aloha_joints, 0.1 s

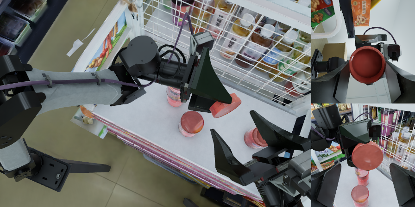R joints 16 38 17 35 -29 9, 249 -145 291, 68 71 20, 73 -69 -4, 86. L joints -38 113 64 58 48 -100, 289 -110 278, 5 -99 11, 6 11 99, 60. Camera 114 -30 732, 26 10 -96, 36 -93 0
[-0.665, 1.967, 1.118, 1.006, 0.843, -1.753, 0.69, 0.279, 0.671, 0.289, 0.615, -0.513, 0.157, 0.99]

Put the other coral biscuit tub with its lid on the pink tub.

[-0.666, 1.962, 1.117, 1.002, 0.840, -1.751, 0.23, 0.279, 0.671, 0.289, 0.615, -0.513, 0.157, 1.00]
